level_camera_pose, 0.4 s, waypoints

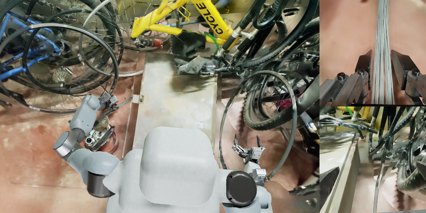R 428 1107 243, 8 31 95, 100 -1 -8, 101. L -274 1511 526, 34 91 26, 58 2 -81, 26. Camera 1526, 1 94 33, 100 -1 0
R607777311508531595600499492101 L431878382534591526558502419026

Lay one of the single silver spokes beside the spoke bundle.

L435839378528589536567508427027
